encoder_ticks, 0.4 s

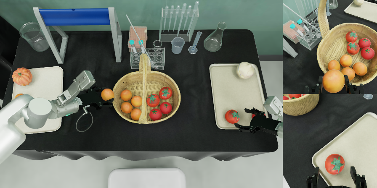R joints 28 97 -66 -96 60 -5 37, 356 -375 75, 44 55 -71, 78 -63 0, 69. L joints -29 69 47 -115 -51 29 -19, 418 152 138, 47 -63 -62, -80 -60 0, 49. Camera 153 -1 857, 35 3 -93, 3 -100 -2
2368,3152,1294,951,2725,1994,2468,69,1713,2835,2588,735,1469,2375,1833,49

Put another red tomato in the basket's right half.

2361,3102,1290,976,2703,1997,2444,70,1726,2802,2590,706,1443,2404,1931,7
